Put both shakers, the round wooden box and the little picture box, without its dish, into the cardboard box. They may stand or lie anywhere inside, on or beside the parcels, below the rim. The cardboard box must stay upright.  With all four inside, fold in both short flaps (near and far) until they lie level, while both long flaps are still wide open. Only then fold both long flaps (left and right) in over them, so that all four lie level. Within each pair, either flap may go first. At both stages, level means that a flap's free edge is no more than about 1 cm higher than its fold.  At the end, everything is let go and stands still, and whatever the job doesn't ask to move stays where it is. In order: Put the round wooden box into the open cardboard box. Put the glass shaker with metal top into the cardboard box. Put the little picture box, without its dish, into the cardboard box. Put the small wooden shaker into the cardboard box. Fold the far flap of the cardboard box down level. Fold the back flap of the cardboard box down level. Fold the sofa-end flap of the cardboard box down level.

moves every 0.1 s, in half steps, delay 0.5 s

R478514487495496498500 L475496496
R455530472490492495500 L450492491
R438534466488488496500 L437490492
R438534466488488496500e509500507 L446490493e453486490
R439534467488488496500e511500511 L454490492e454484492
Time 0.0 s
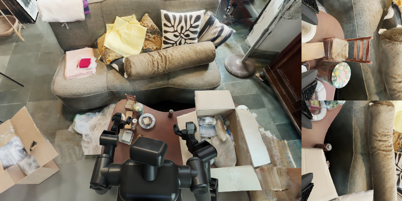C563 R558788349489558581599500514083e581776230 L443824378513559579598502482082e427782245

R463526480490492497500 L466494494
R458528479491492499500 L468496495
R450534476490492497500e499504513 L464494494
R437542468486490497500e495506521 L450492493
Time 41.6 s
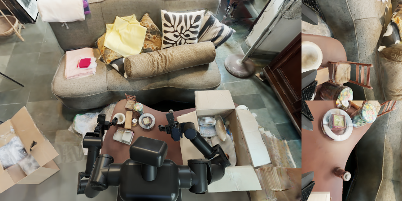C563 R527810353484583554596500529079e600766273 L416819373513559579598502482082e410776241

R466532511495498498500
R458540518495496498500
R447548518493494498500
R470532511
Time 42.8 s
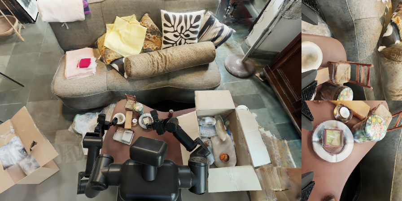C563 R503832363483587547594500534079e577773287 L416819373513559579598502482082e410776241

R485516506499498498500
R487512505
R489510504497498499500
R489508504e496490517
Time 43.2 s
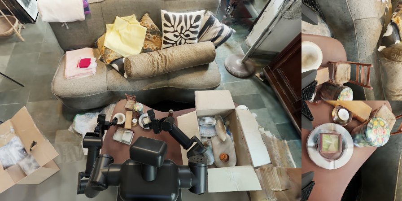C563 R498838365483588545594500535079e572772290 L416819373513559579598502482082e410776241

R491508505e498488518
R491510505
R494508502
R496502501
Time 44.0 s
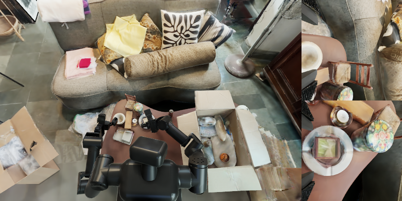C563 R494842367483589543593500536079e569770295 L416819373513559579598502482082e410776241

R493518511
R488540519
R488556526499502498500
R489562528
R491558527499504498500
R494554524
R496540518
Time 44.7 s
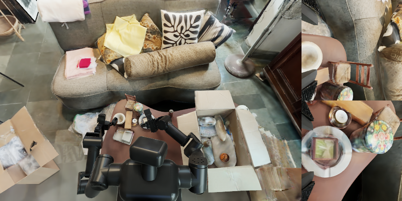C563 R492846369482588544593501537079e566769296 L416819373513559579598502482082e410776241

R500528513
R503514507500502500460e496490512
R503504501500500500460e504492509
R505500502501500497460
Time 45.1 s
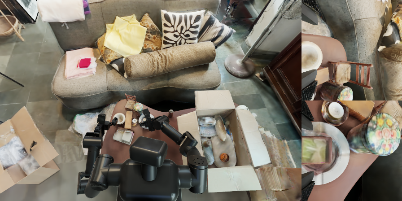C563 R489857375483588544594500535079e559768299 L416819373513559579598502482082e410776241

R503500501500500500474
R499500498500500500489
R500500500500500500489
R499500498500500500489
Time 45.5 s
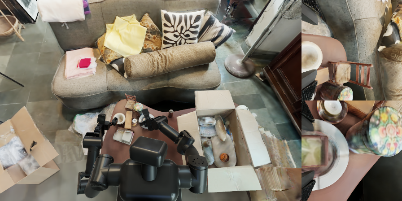C563 R489860376483588544594500535060e556767300 L416819373513559579598502482082e410776241

R499478498
R499454498
R497422503
R496404506
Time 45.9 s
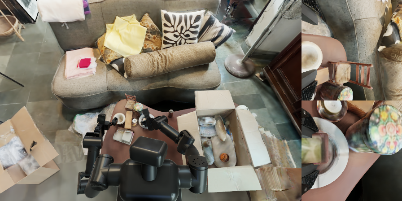C563 R489860376484588544594500534046e557767301 L416819373513559579598502482082e410776241

R495390508
R496388508
R496432508e516484515
R497474510e509488512
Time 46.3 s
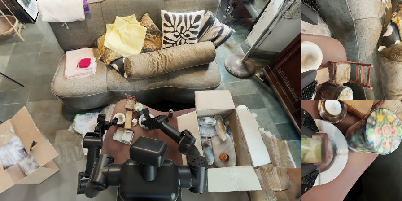C563 R490853375485589543594499534046e559766301 L416819373513559579598502482082e410776241

R503500503
hold
hold
hold
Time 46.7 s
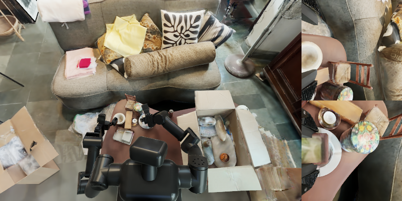C563 R488834376483588544594501534046e563765303 L416819373513559579598502482082e410776241

R523480493
R546462485500502500490
R571442478500504500490
R578430469501504502490
R585424470
R584424468503504501490
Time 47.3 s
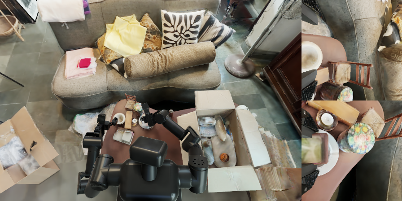C563 R490833375484588544594500535046e567764303 L416819373513559579598502482082e410776241

R586424468
R585426466501504502490
R589430464502506499490
R590434462
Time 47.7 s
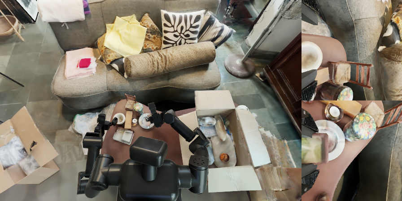C563 R506821370485589544595500532046e580763298 L416819373513559579598502482082e410776241

R577448465503502501490e587444465
R566458471e580440468
R557464470502502499490
R535474478
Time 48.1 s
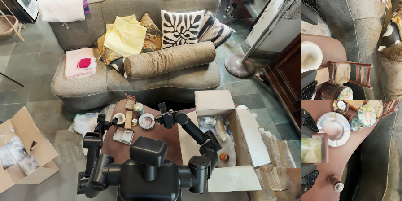C563 R525806362487589544596500528046e596758292 L416819373513559579598502482082e410776241

R538478477
R548474469e554442461
R563470468e561426452
R541478478502502499490
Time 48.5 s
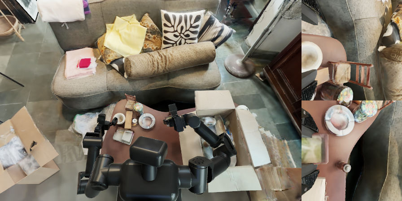C563 R539798356488588545596500527046e611749285 L416819373513559579598502482082e410776241

R538482475
R547478465
R561472464
R540482474500502500490
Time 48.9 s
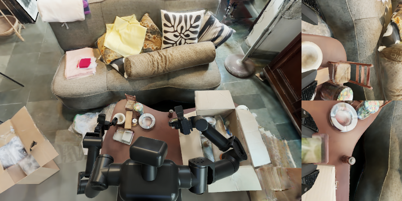C563 R549793350488588545597500526046e620739277 L416819373513559579598502482082e410776241

R541484474
R549480467
R566474465
R543484471499500496490
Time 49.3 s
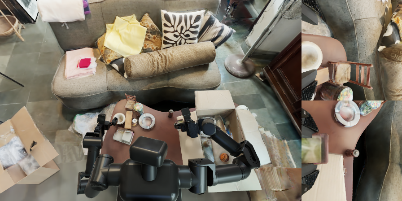C563 R558788344488588545597501525046e628724268 L416819373513559579598502482082e410776241

R544488470
R551484470500502500490
R570480470
R544488475
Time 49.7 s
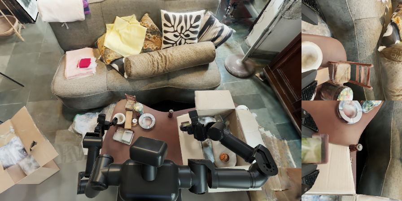C563 R568784339487588546597501524046e630700258 L416819373513559579598502482082e410776241

R546492481
R556492479500502500490
R574490476
R552494485500504500490
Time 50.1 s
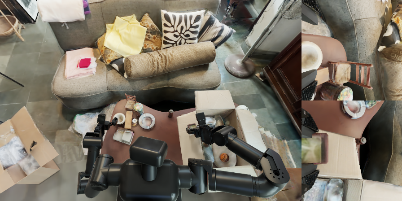C563 R578781333489588546597500523046e626680248 L416819373513559579598502482082e410776241

R553498489500506500490
R562500489
R579500489499506498490
R555500492
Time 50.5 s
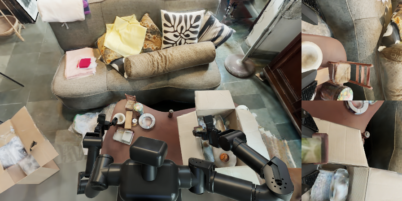C563 R589779329489588546597500523046e621673239 L416819373513559579598502482082e410776241

R555502494500504500490
R564504493500504500490
R581506495502506499490
R554504497
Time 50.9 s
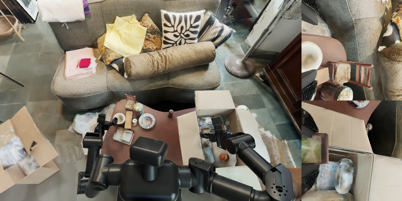C563 R601779327490588546598500520046e618670233 L416819373513559579598502482082e410776241

R555504494500504500490
R564504495500504500490
R581506493499506498490
R554506497
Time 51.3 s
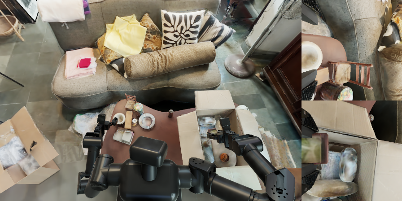C563 R612779326491588546598500518046e617670231 L416819373513559579598502482082e410776241

R553512493500504500490
R560520488500504500490
R575524485499506498490
R551516489
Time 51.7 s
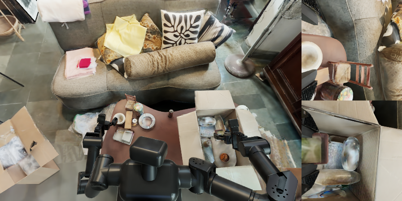C563 R625780324492588546599500516046e618671230 L416819373513559579598502482082e410776241

R539530483500506500490
R537548478500506500490
R541560467498508501490
R528538479
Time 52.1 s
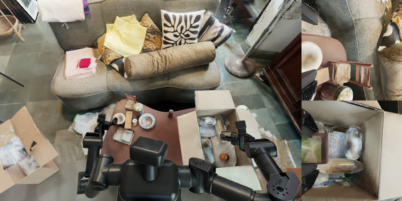C563 R636783323494588547599500513046e619673231 L416819373513559579598502482082e410776241

R512542481498504501490
R504556482500504500490
R500572472498506501490
R502550478
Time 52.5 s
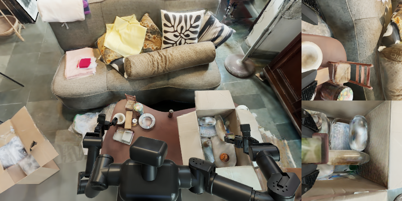C563 R644791319495588547600500509046e621676232 L416819373513559579598502482082e410776241

R501552487
R504562494
R498576490
R502552489
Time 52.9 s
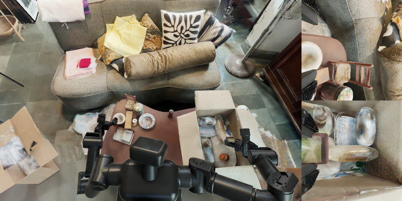C563 R646802315497588547600500506046e624681234 L416819373513559579598502482082e410776241

R503546490
R505544496
R499544496
R502536495
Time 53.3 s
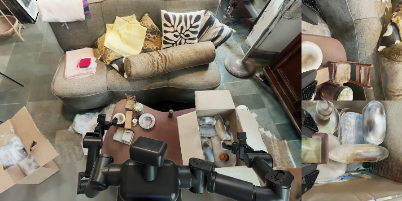C563 R645813314497588547600501505046e627687236 L416819373513559579598502482082e410776241

R503528497
R502524495
R503518497
R500516496
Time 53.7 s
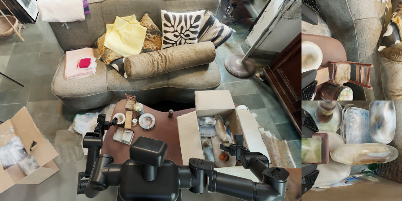C563 R645822313497588547600501505046e629692240 L416819373513559579598502482082e410776241

R501516497
R500516496
R501516497
R501510497
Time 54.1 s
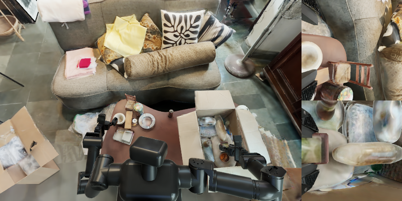C563 R646826313497588547600501505046e630696242 L416819373513559579598502482082e410776241

R501506497499500498526
R503502497499500498526
R499502496500500500522
R499502496500500500510
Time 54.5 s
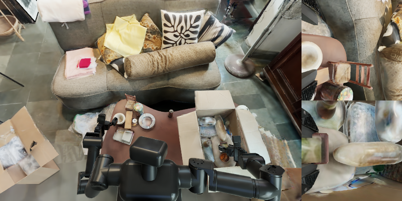C563 R646829313497588547600501505046e630698243 L416819373513559579598502482082e410776241

R499502496
hold
hold
hold
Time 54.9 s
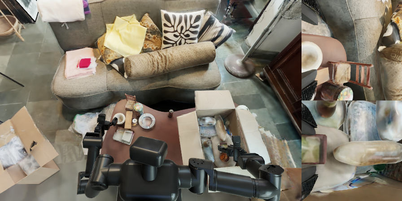C563 R646830313498588547600500505068e630698243 L416819373513559579598502482082e410776241

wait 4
R500470500
R500440500
R501404508
R495386515
R496378534503494501500
R493382545503490501500
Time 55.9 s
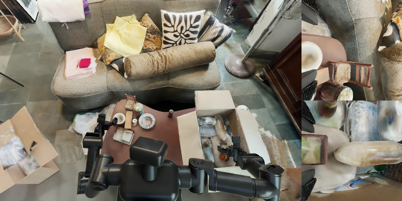C563 R646828312498589546600500505071e630695242 L416819373513559579598502482082e410776241

R477388552502488499500
R461392549502488499500
R439426538503490501495
R433456525502494499495
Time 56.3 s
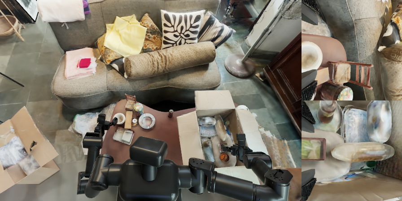C563 R646808313497589546600500506071e626684236 L416819373513559579598502482082e410776241

R425474515501494502500
R447480513
R449488511
R437492509500498500500
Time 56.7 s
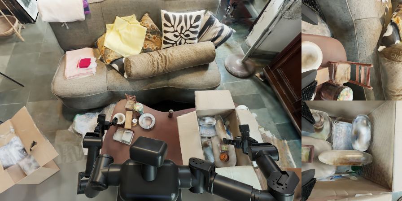C563 R640788322494588546599500513071e621676233 L416819373513559579598502482082e410776241

R420490509
R445492506
R445494508500496500500
R437494509500496500500
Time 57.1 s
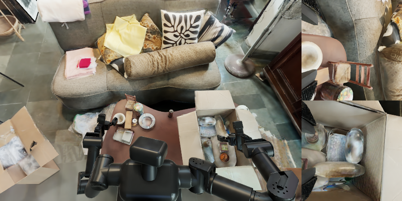C563 R628785324493588546599500515067e619673232 L416819373513559579598502482082e410776241

R418494509501494502500
R442496505e500496511
R443498508e503498514
R436500511500496500500
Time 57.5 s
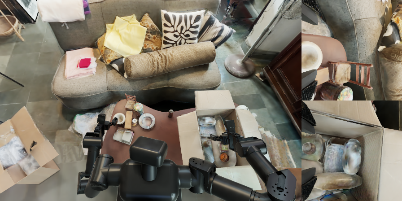C563 R617784325493589546599500516067e619672232 L416819373513559579598502482082e410776241

R419500511501494502500
R443498507
R447502513500500500500
R440506522498504501500
